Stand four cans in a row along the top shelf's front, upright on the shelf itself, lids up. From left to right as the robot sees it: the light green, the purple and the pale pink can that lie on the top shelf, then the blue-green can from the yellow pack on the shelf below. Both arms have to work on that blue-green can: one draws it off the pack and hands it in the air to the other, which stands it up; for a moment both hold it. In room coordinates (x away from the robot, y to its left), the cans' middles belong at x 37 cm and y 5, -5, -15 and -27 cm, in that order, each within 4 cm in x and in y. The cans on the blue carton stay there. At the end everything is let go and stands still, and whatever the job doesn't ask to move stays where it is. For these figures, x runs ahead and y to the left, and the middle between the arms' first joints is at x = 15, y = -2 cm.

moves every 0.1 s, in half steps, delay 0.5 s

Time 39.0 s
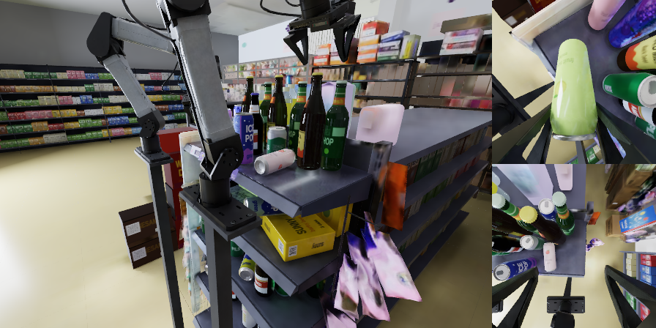C519 R541487392536588530563501422098 L454531464508595529599488510057

R452560516499500498500 L533454453451484482490
R461546508 L529462463462488485490
R464548505 L533464465462490485490
R464556509499504498500 L536464466462488485490
R463556507 L535466468463490484490
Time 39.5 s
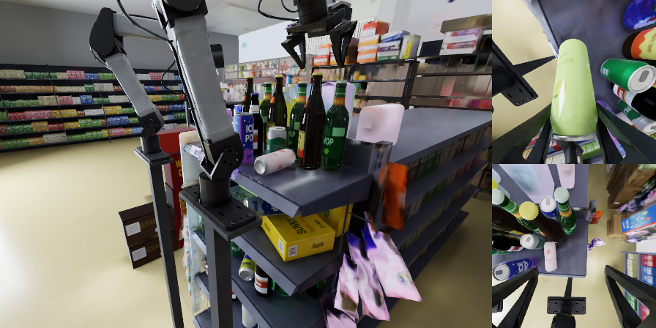C519 R539492394535588531564502424098 L456525457511599501595490528057

R462558506497504499486 L537466468462488482490
R462564506499504498486 L539468468461488483490
R461564504499504498493 L542468469461488483490
R462566501 L553478476460490482490
R461568504499504498500 L564488484460488479490
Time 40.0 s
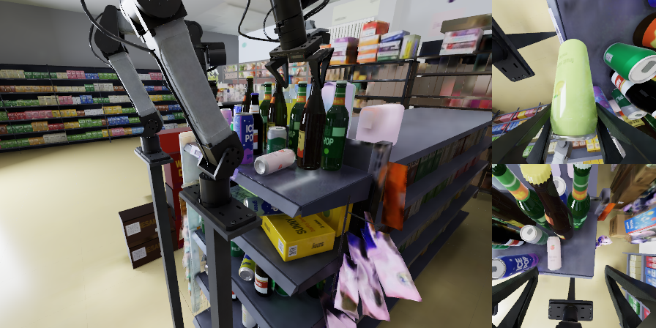C519 R530503397534588532566502425098 L459522452514597480592494539057

R462570501499504498500 L571494487462490478490
R464570502501504497500 L561508486467492482490
R464572502 L552522486471496486490
R466570501500504496500 L543530487475496489490
R471564502 L529526486479498491490
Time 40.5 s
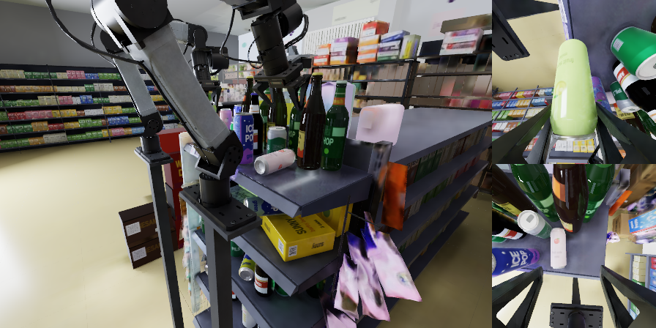C519 R521517399534588533568501427084 L465523450520591464588500548057

R479554503498506497500 L516518484483498491490
R485544502499506498500 L512510484486500492490
R488536500501506497500 L512504484486500492490
R495526499501506497500 L513498486486500492490
R496522500 L513496486488500491490
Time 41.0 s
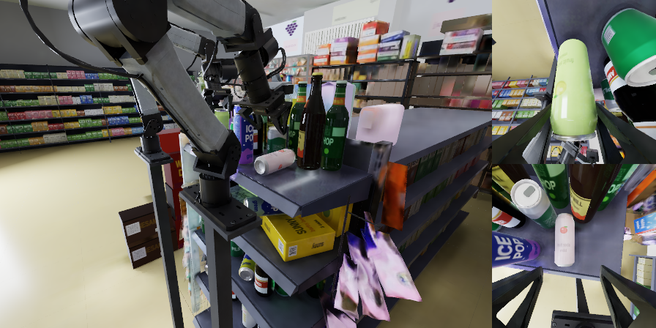C519 R512531401534587535570501429084 L474531451526586456586501551057

R498520501 L513496486488500491490
R497520502 L511496487488500491490
R497520502 L509498488489500493490
R497520502498502497500 L507502489489500493490
R498522501 L507504489490500494490
